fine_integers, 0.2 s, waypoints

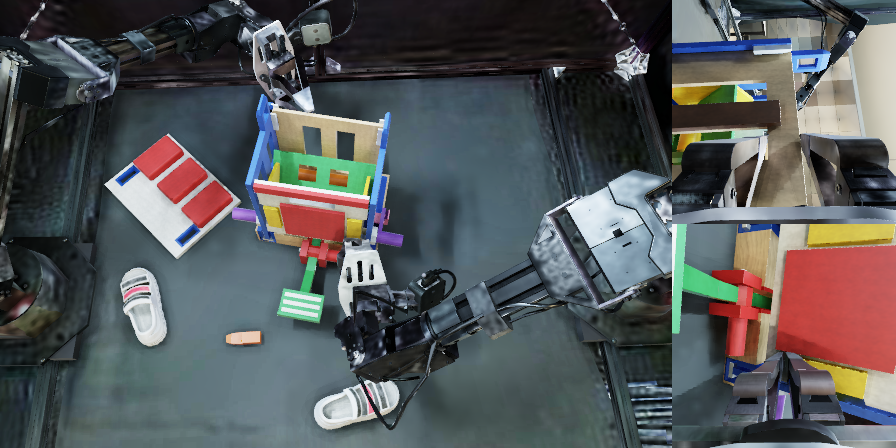R 53 -40 81, 89 5 -44, 44 3 90, 0. L 213 16 200, -83 -55 4, 1 5 100, 24. Camera -231 -17 837, 39 0 -92, -3 -100 -1
5332,-4023,8124,14963,15957,9851,0,21291,1613,19950,13796,-7790,-7502,2432

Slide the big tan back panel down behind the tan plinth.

5337,-4033,8133,14961,15951,9850,0,21309,1688,18421,14055,-7604,-7735,3638
